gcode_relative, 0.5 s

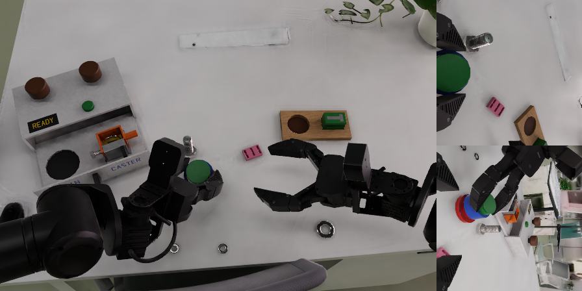R 447 -74 81, 39 84 -38, 91 -42 0, 90. L 469 48 53, 62 -36 -69, -50 -87 0, 62. Camera 147 37 767, 47 -4 -88, -8 -100 0

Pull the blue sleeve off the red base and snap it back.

T1 G91 G1 X0.0 Y0.0 Z0.0 A0.0 B0.0 C0.0 S90.6
T2 G91 G1 X5.3 Y-2.6 Z-3.7 A1.1 B2.6 C0.0 S20.4
